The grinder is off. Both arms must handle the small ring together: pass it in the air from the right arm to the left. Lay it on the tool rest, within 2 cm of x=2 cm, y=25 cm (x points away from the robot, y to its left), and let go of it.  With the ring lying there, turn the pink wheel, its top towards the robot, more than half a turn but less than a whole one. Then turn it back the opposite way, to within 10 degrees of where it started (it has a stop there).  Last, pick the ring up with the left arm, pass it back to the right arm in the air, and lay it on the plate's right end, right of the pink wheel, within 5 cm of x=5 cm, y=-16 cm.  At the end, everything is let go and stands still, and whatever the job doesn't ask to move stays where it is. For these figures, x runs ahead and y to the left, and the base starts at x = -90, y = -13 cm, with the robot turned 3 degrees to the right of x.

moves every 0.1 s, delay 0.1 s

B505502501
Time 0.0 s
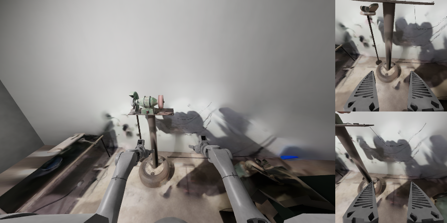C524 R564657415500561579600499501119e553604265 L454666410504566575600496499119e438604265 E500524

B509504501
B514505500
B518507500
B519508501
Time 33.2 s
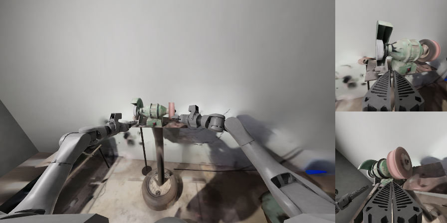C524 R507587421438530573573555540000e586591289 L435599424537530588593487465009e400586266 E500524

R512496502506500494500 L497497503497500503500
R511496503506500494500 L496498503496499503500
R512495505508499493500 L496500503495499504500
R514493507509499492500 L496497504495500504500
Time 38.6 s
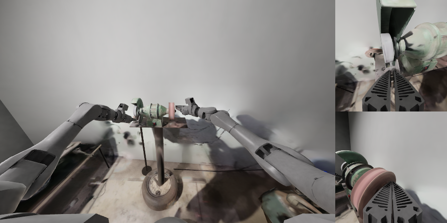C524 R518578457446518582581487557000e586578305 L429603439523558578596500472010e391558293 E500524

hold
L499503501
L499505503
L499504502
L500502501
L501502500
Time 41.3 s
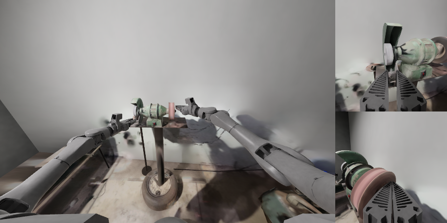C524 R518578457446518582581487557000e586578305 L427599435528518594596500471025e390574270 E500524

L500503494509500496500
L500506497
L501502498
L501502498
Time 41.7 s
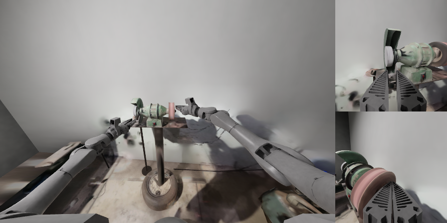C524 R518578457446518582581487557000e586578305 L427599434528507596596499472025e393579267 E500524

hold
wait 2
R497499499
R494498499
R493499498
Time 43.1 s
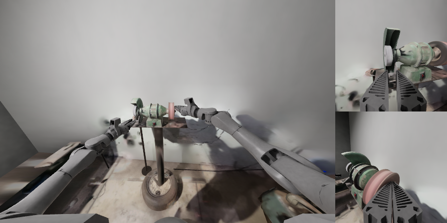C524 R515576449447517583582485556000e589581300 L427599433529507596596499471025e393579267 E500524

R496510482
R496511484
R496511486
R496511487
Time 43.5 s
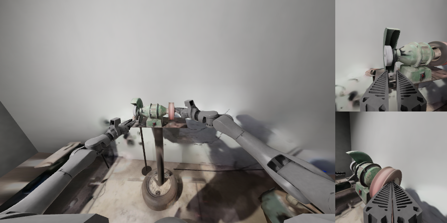C524 R515578443447517583582485556000e591583296 L427599433529507596596499471025e393579267 E500524

R496512488
R496512490
R496511490
R497512491
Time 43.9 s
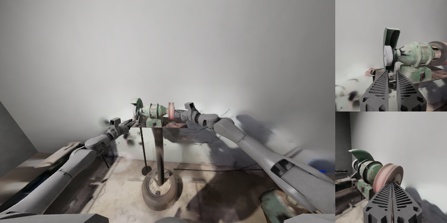C524 R515582440447518583582485556000e592585293 L427599433529507596596499471025e393579267 E500524

R497512492
R497512493
R497513493
R497516494
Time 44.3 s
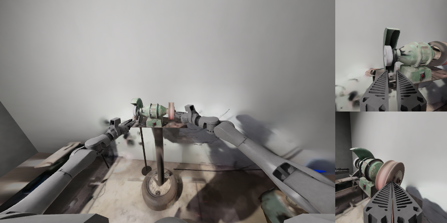C524 R515585438446517582582486556000e593587291 L427599433529507596596499471025e393579267 E500524

R497519495
R497521497
R497521499
R497521503
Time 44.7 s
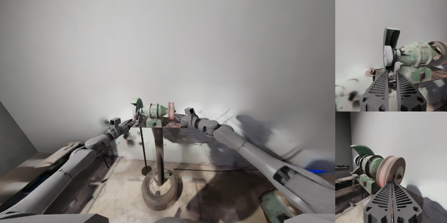C524 R515591438446517582582486556000e592588289 L427599433529507596596499471025e393579267 E500524

R497521505
R497519509
R497517512e484503506
R497513515e483501510
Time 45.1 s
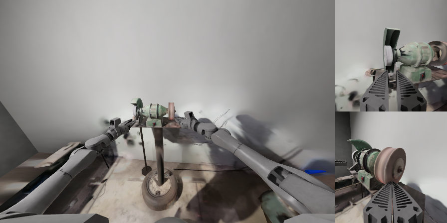C524 R515599441446518582581486556000e589589290 L427599433529507596596499471025e393579267 E500524

R497510517
R497505518
R497501516
R497499513
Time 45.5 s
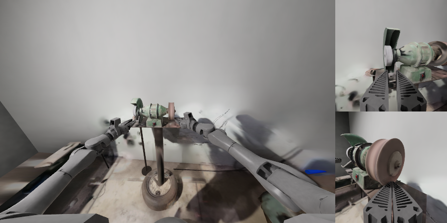C524 R515603448446518582581487556000e583588294 L427599433529507596596499471025e393579267 E500524

R497498507
R497496506
R497496506
R496496506
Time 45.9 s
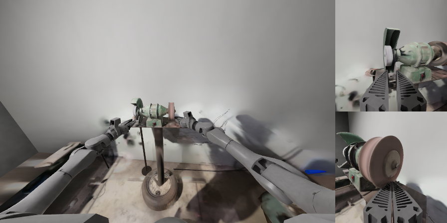C524 R515603452446518582581487556000e581587298 L427599433529507596596499471025e393579267 E500524

R496496505
R497497504
R497497504
R497497504
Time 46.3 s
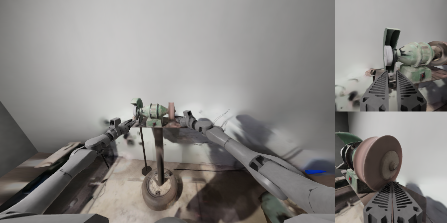C524 R515602454446518582582487556000e580586300 L427599433529507596596499471025e393579267 E500524

R496497503
R496498500
R496499499
R496499499
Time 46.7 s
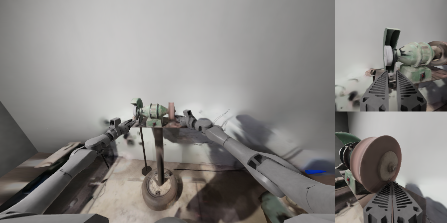C524 R515602456446518582582487556000e579585301 L427599433529507596596499471025e393579267 E500524

R497499498
R496499498
R496499498
R497499498
R497499498
R497501494
R497502490
R496503483
R496503478
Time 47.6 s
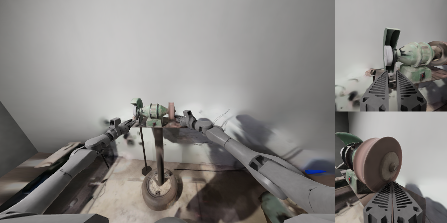C524 R515602454446518582581486556000e580586299 L427599433529507596596499471025e393579267 E500524

R496500475
R496498475
R496495476
R496493478
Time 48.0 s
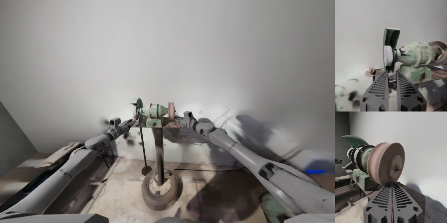C524 R515600446446517583582485556000e585589293 L427599433529507596596499471025e393579267 E500524

R496491480
R496489481
R497488484
R497488487
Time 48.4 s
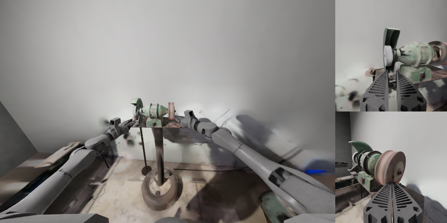C524 R515594439446517583582485556000e590589289 L427599433529507596596499471025e393579267 E500524

R497488490
R497488492
R497488494
R497487496
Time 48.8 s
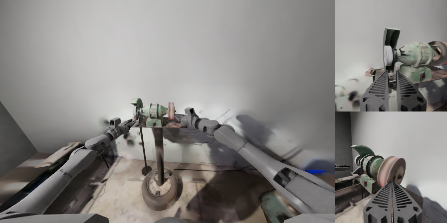C524 R515589437446518582581485556000e592589288 L427599433529507596596499471025e393579267 E500524

R497486498
R497485499
R497485501
R497485502
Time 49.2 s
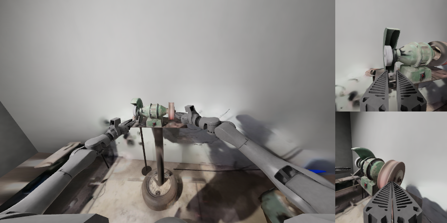C524 R515585436446518582581486556000e593587289 L427599433529507596596499471025e393579267 E500524

R497486504
R497486505e494498508
R497487506
R497488507
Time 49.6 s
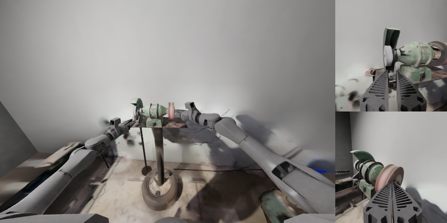C524 R515580438446518582581486556000e592586292 L427599433529507596596499471025e393579267 E500524

R497488510
R497488512
R497491515
R497493517
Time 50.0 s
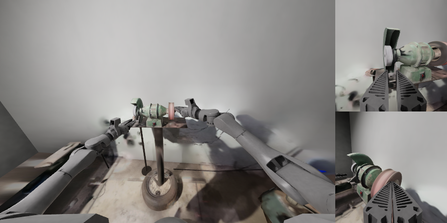C524 R515575444446518582582486556000e589583297 L427599433529507596596499471025e393579267 E500524

R497496520
R497498522
R498502522
R498505522
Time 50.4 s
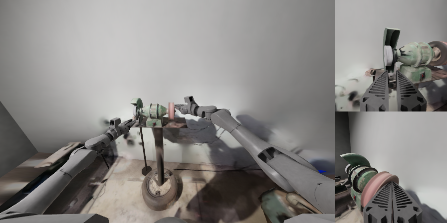C524 R515574452446518582581486556000e586580303 L427599433529507596596499471025e393579267 E500524

R501503514
R505500506
R512500500
R519502498500500501500
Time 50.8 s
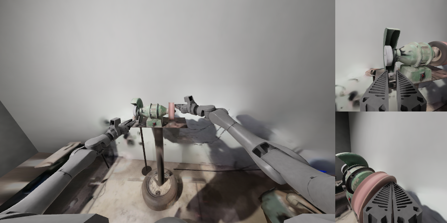C524 R516575457445518582581486557000e584578306 L427599433529507596596499471025e393579267 E500524

R518508485501499504529
R513515472502499506529
R508518475501500505519
R506519475500500505500e505520472
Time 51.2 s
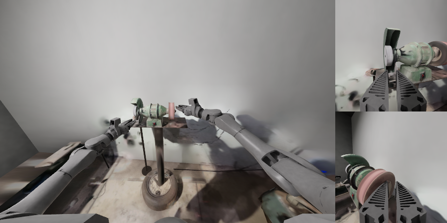C524 R521575452444513581581488558025e588581300 L427599433529507596596499471025e393579267 E500524

R506517470501499506500
R503520471501499505500
R505520471501499505500
R506517471501500506500
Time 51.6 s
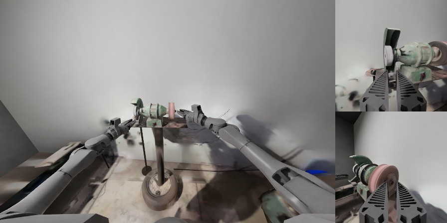C524 R523582440442507581581492558027e591589288 L427599433529507596596499471025e393579267 E500524

R505517473501500506500
R504512484500500504500
R504509487500500503500
R504506486
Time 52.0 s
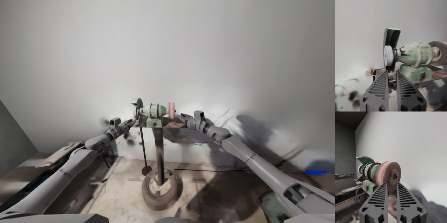C524 R524586432441502581581496559027e593593279 L427599433529507596596499471025e393579267 E500524

R503508486500500503500
R503506489500500503500
R503505491
R503504493500500502500
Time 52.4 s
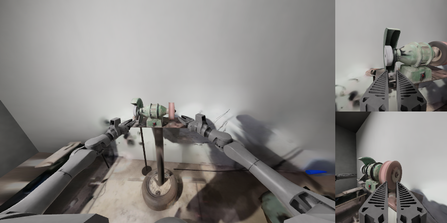C524 R524589427441499581581498559027e593595274 L427599433529507596596499471025e393579267 E500524

R503503494
R503503495500500502500
R503503495
R504503496
